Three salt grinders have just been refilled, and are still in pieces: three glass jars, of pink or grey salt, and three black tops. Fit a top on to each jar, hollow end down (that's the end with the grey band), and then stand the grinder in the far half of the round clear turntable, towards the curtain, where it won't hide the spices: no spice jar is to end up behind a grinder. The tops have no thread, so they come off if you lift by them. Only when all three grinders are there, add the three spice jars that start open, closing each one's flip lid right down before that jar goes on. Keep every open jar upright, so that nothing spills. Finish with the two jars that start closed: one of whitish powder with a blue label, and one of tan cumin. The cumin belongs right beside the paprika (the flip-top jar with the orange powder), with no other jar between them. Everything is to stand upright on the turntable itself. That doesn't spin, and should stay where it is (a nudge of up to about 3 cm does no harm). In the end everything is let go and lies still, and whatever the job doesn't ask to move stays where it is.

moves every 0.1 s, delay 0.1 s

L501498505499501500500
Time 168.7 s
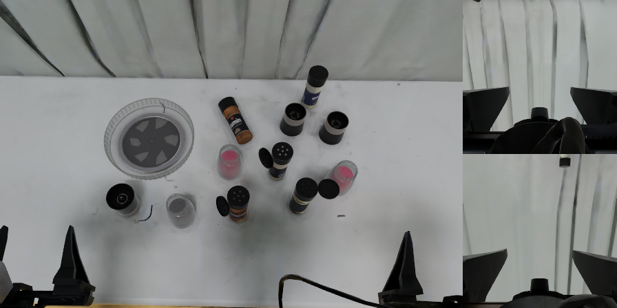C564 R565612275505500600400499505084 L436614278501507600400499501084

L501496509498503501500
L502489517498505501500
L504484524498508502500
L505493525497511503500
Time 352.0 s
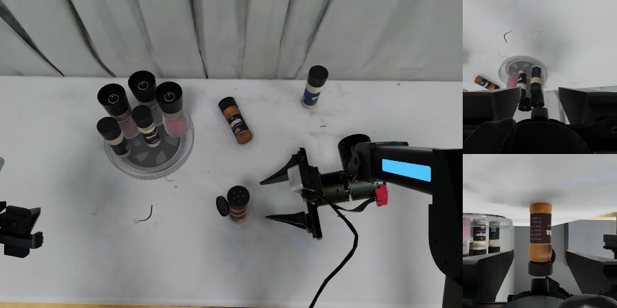C564 R513664303405530491509500400066 L424621286511582556402501518051

R493504497498497503500
R492505497498497503500
R492505496497497502500
R492504497497497502500
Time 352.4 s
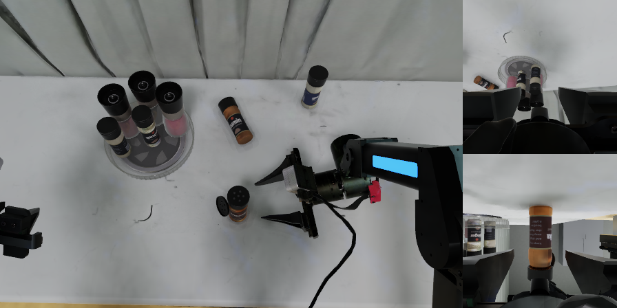C564 R511666303405528488513501401066 L424621286511582556402501518051

R492504497498497502500
R495503496497498502500
R497502496497500502500
R498501496497500502500
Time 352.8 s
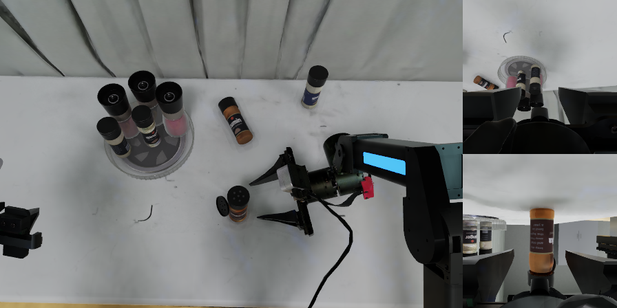C564 R509667303405528485516502401066 L424621286511582556402501518051

R498500497
R499500497
R499501496497500501500
R499501497
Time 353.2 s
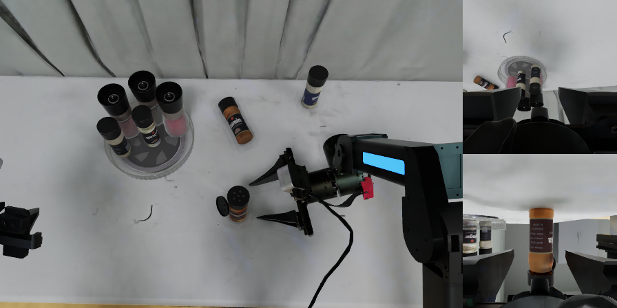C564 R509667303405527485516500401066 L424621286511582556402501518051

hold
hold
hold
hold
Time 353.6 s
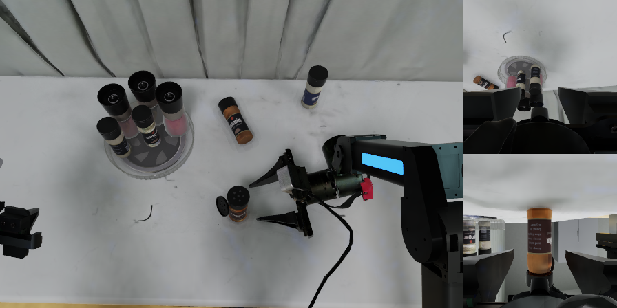C564 R509667303405526484516500401066 L424621286511582556402501518051

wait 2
R493501499
R487503498
R488502500
R490500502
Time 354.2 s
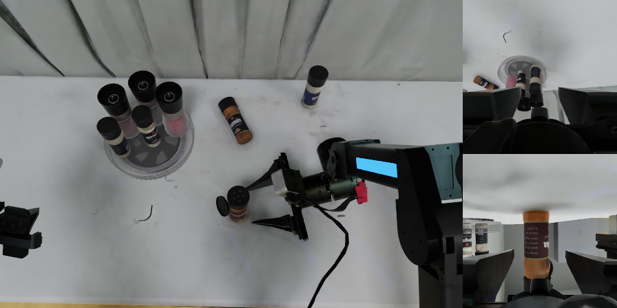C564 R505668301405526483517499401066 L424621286511582556402501518051

R491501502
R490501502
R491500502
R492500502
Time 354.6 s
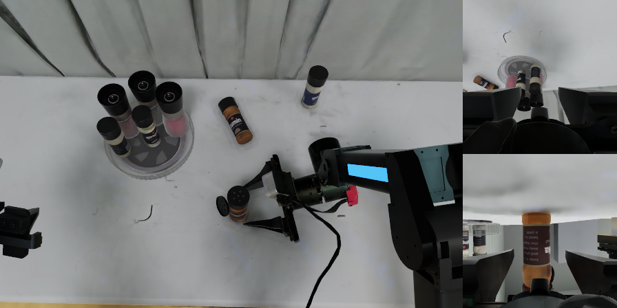C564 R502669301405526484516499401066 L424621286511582556402501518051

R493500502
R492500502
R493499502
R496499503501501501460
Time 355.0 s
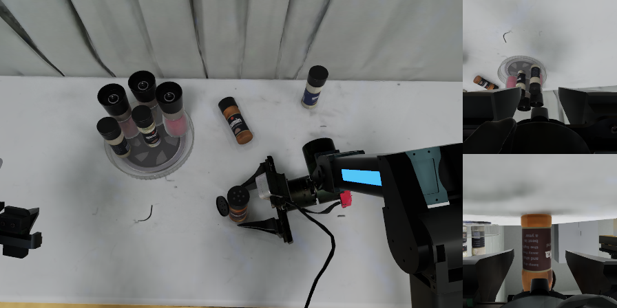C564 R499670300405526484516498401066 L424621286511582556402501518051

R499498503501501501460
R500498503502501500467
R500498503502500500483
R500498503502500500483
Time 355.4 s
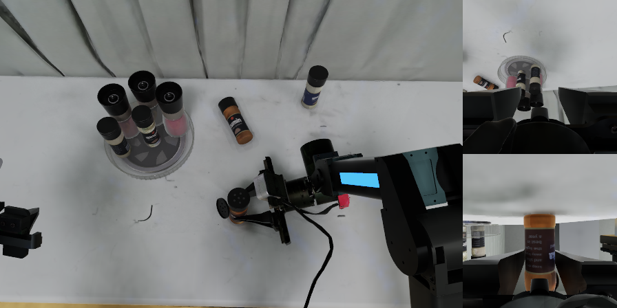C564 R499670301405526485516499401037 L424621286511582556402501518051

R500499502501500500483
hold
hold
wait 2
R501493501 L506502502502500499460
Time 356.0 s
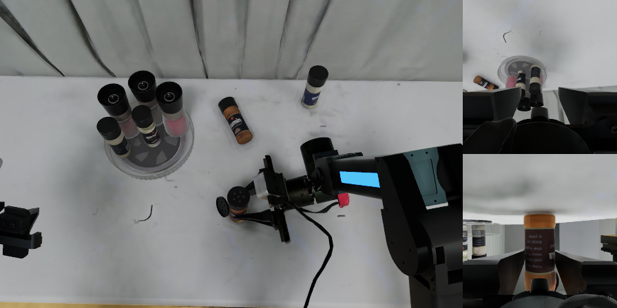C564 R499669301405526485516499401037 L424621286511582556402501518051

R501485500 L511503503504501499460
R492475503500502500490 L521506506508501498463
R484471504499503500490 L529508509512501497482
R485480505 L520505508509500498500
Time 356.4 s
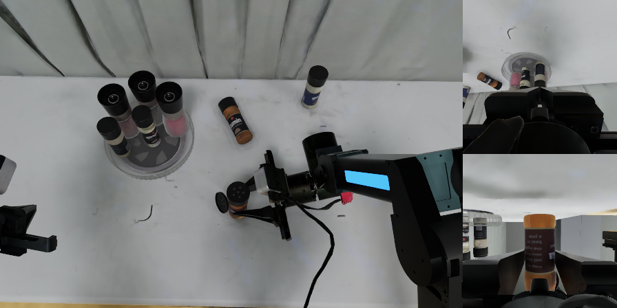C564 R497661302404526487514500401037 L432623287514577562402501520000

R482483507499504500490 L518502509509500498500
R478483508498506499490 L522504509511500498500
R475480510500505500490 L523505507510501498500
R474477512500506501490 L522504509511500498500
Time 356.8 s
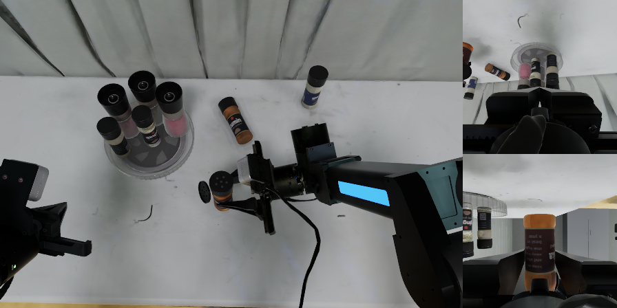C564 R489654304404526491509500400037 L440626289517570570402502522000

R474478512499507500490 L524504510512500497500
R476479511500506500490 L521503509510499497500
R479482509500505500490 L525502510512499497500
R482485510500505500490 L530505511515499497500
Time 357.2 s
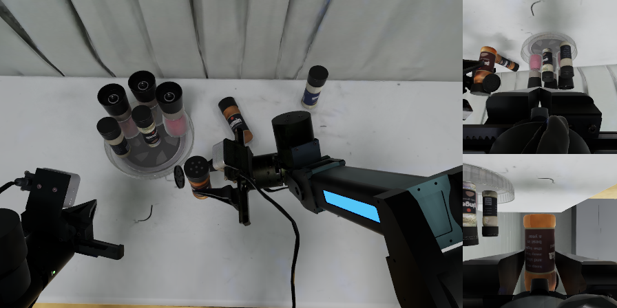C564 R480647307404526498502499400037 L449628291519560578403501523000

R489490507500504500490 L534507512516500496500
R495494504 L533503514517500496500
R499498503 L533501514518499496500
R499499502 L530500512517499496500
